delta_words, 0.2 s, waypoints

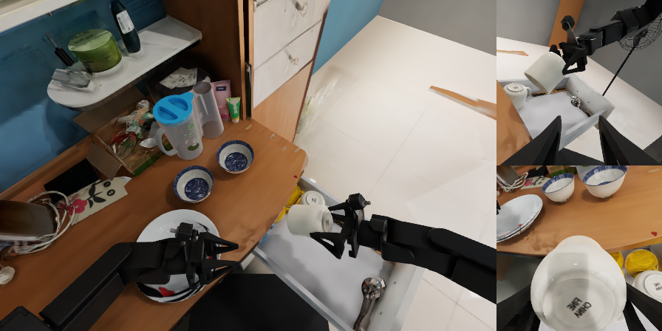R 172 554 153, -79 49 36, 53 28 80, 80. L -40 509 72, 100 6 8, 10 -39 -91, 39. Base. Camera 646, -1 86 50, 100 2 0

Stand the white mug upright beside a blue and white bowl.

R left 9 up 2 near 9 tipaway 3 ccw 4 tipleft 4 close 41 L right 3 down 1 near 1 tipaway 5 cw 2 tipright 1 open 1 B500500500
